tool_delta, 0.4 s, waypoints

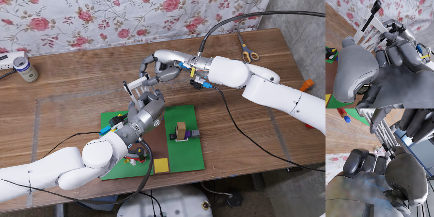R -61 666 434, -66 64 -39, 35 -20 -92, 11, tips -63 -154 222, -61 -174 224, -24 -140 128, -9 -151 127, 10 -155 115. L -66 722 413, -36 20 91, 90 -19 39, 73, tips -77 132 210, -80 222 209, -31 151 116, -11 156 108, 6 158 101. Camera 1037, 0 89 45, 100 0 0

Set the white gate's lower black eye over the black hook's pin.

R500500500500500500489 L500500500500500500513t500500500i500500500r500500500l500500500
